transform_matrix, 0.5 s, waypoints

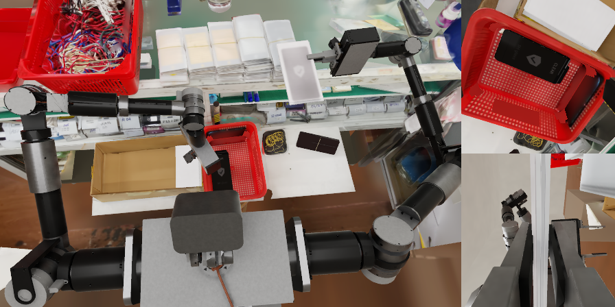R 522 -293 499, -7 100 0, 1 0 -100, 8. L 322 37 291, 7 1 -100, 88 47 7, 82. Camera -33 -34 1250, 36 -2 -93, -7 -100 -1
right matrix: 0.998 0.014 -0.068 0.522 0.069 -0.002 0.998 -0.293 0.014 -1.000 -0.003 0.499; gripper: 0.008
left matrix: -0.470 0.880 0.074 0.322 0.882 0.471 0.006 0.037 -0.029 0.068 -0.997 0.291; gripper: 0.082

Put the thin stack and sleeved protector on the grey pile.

right matrix: 0.998 0.035 -0.044 0.628 0.044 0.006 0.999 -0.302 0.036 -0.999 0.004 0.489; gripper: 0.000
left matrix: -0.466 0.882 0.073 0.322 0.884 0.467 0.001 0.035 -0.033 0.065 -0.997 0.289
